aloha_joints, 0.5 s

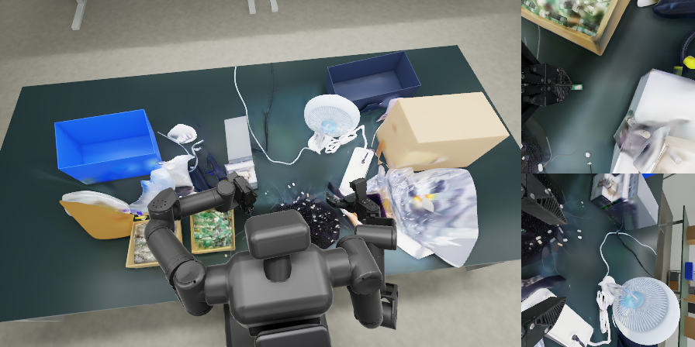R joints 26 -12 -30 -156 -3 72 43, 369 -315 216, 77 25 -59, 30 -95 -2, 108. L joints 112 147 81 -97 161 -4 70, 375 71 22, -7 -4 -100, 45 -89 0, 2. Camera -107 40 1351, 45 -3 -89, -11 -99 -2
[1.946, 2.558, 1.408, -1.700, 2.804, -0.066, 1.225, 0.02, 0.450, -0.213, -0.530, -2.728, -0.058, 1.261, 0.746, 1.00]

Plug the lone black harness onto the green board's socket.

[1.947, 2.560, 1.408, -1.694, 2.804, -0.065, 1.224, 0.00, 0.450, -0.213, -0.530, -2.728, -0.058, 1.261, 0.746, 1.00]
